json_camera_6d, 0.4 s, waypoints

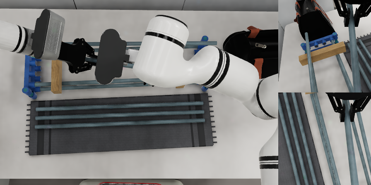R 29 -59 729, -1 1 100, 18 -98 1, 12. L -117 -85 786, 68 14 72, -18 98 -3, 12. Camera 981, 2 -25 -97
{"right": {"position": [0.029, -0.059, 0.729], "rotation": [-0.984, -0.176, -0.010, 0.176, -0.984, 0.014], "gripper": 0.012}, "left": {"position": [-0.117, -0.085, 0.786], "rotation": [0.715, 0.110, -0.691, -0.177, 0.984, -0.026], "gripper": 0.012}}

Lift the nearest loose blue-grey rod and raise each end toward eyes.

{"right": {"position": [0.027, -0.058, 0.729], "rotation": [-0.984, -0.175, -0.017, 0.175, -0.984, 0.017], "gripper": 0.000}, "left": {"position": [-0.119, -0.085, 0.788], "rotation": [0.718, 0.110, -0.688, -0.176, 0.984, -0.027], "gripper": 0.027}}
